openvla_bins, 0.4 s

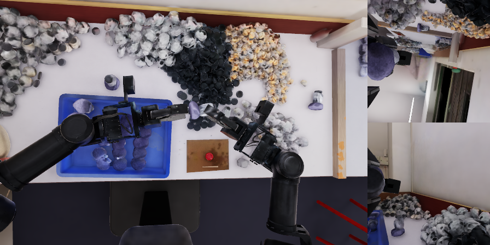R 70 -35 642, -83 -54 -12, -12 -3 99, 41. L 3 -31 631, 98 -17 11, 9 -14 -99, 71. Camera 854, 12 2 -99

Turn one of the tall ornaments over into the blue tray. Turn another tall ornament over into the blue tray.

128 128 128 128 128 128 72 140 126 129 128 128 128 171
